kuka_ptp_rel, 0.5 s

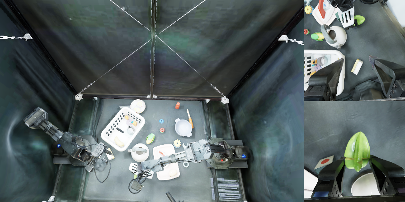R joints 13 38 -16 3 55 -59, -136 71 29, -9 21 -97, 33 93 17, 45. L joints -34 -41 42 16 60 -7, -88 236 225, -7 -53 -84, -85 47 -23, 56. Camera -228 1 1248, 45 0 -89, 2 -100 1

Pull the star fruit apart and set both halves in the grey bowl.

R: PTP_REL {A1 1.63, A2 -7.94, A3 0.36, A4 -3.70, A5 7.23, A6 9.81}
R: GRIP(27.6)
L: PTP_REL {A1 26.83, A2 6.23, A3 -8.05, A4 -21.85, A5 5.96, A6 21.01}
L: GRIP(55.4)
